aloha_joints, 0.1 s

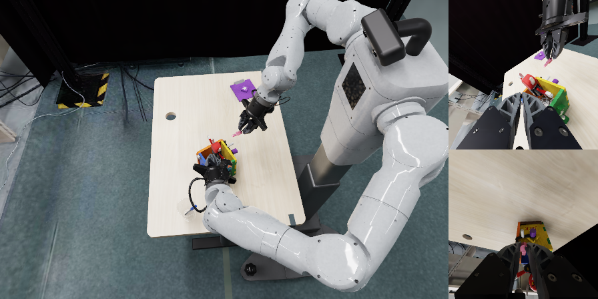R joints -68 -24 31 -138 -84 -37 56, 314 -132 169, 45 18 -88, -39 92 -1, 13. L joints 24 -43 5 -83 -28 -28 -34, 433 0 216, 5 -91 -42, -84 18 -51, 0. Camera 428 470 1071, -4 -50 -86, -100 9 0
[0.421, -0.748, 0.079, -1.443, -0.491, -0.491, -0.587, 0.00, -1.195, -0.420, 0.538, -2.407, -1.460, -0.650, 0.977, 0.17]

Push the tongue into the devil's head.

[0.432, -0.788, 0.086, -1.406, -0.468, -0.506, -0.578, 0.00, -1.130, -0.513, 0.551, -2.373, -1.388, -0.732, 1.037, 0.00]
